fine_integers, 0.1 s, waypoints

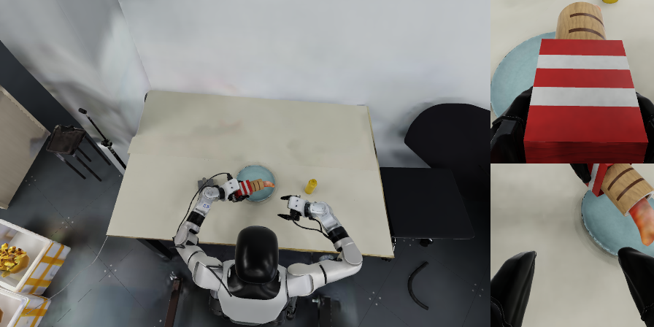R 290 -104 116, 21 81 -54, 98 -15 16, 64. L 370 55 81, 41 -80 -44, -91 -41 -10, 53. Camera -95 42 1193, 47 1 -88, 7 -100 2
29000,-10445,11605,-17416,-16318,-10996,6395,36954,5450,8115,18979,-13099,12688,5315

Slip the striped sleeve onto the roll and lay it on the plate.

26786,-13502,11681,-17645,-14860,-9809,7022,39396,4215,7055,20535,-11312,12686,4615
